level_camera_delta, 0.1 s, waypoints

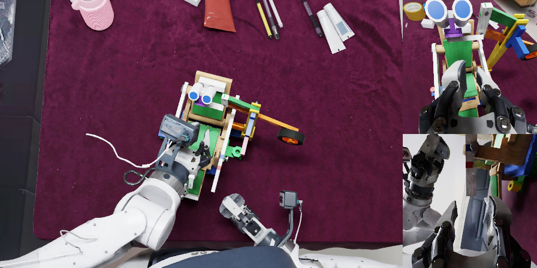R 57 1201 141, -71 -9 70, 4 99 16, 44. L 4 1103 277, 46 38 80, 89 -13 -44, 14. Camera 1326, 0 97 24, 100 0 0

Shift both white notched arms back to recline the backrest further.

R500500500499500500499 L440474461476510453528
